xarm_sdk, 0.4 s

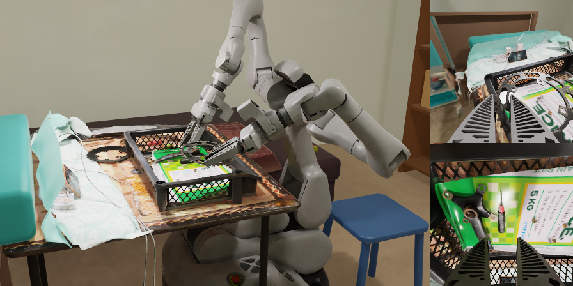R 389 -23 79, 50 0 -87, 2 100 1, 60. L 421 323 163, 79 -32 -53, -38 -92 -1, 30. Camera 879 1625 720, -32 -88 -34, -94 34 0
right.set_servo_cartesian([389.1, -23.2, 78.8, 179.6, 30.1, 178.7])
right.set_gripper_position(422)
left.set_servo_cartesian([420.6, 323.2, 163.5, -179.2, -58.1, -23.2])
left.set_gripper_position(213)

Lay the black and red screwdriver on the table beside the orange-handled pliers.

right.set_servo_cartesian([389.5, -24.2, 52.2, 179.9, 30.1, 178.9])
right.set_gripper_position(223)
left.set_gripper_position(0)
